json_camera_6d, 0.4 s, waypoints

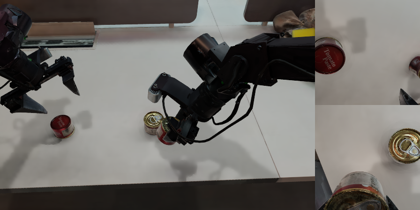R 34 56 540, -50 55 67, 37 -57 74, 52. L -231 -9 575, 33 52 79, 88 -48 -6, 86. Camera 533, 0 -68 -73
{"right": {"position": [0.034, 0.056, 0.540], "rotation": [-0.783, -0.617, -0.078, 0.372, -0.565, 0.736], "gripper": 0.052}, "left": {"position": [-0.231, -0.009, 0.575], "rotation": [-0.348, -0.710, 0.612, 0.877, -0.477, -0.056], "gripper": 0.086}}

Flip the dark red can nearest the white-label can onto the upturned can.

{"right": {"position": [-0.003, -0.002, 0.528], "rotation": [-0.576, -0.765, -0.288, 0.282, -0.516, 0.809], "gripper": 0.038}, "left": {"position": [-0.177, -0.034, 0.534], "rotation": [-0.332, -0.610, 0.720, 0.691, -0.676, -0.255], "gripper": 0.088}}
